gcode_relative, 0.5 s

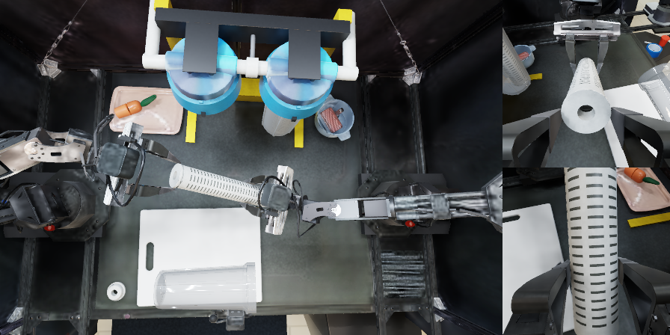R 26 -21 190, 19 82 -53, 98 -21 2, 48. L 57 131 300, -16 -80 -57, -98 21 -1, 50. Camera -7 0 856, 14 -5 -99, -1 -100 5

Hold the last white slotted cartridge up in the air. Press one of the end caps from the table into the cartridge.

T1 G91 G1 X1.4 Y1.1 Z3.2 A0.8 B-0.6 C0.4 S29.6
T2 G91 G1 X-2.6 Y-1.8 Z-2.6 A0.1 B0.0 C0.0 S34.8
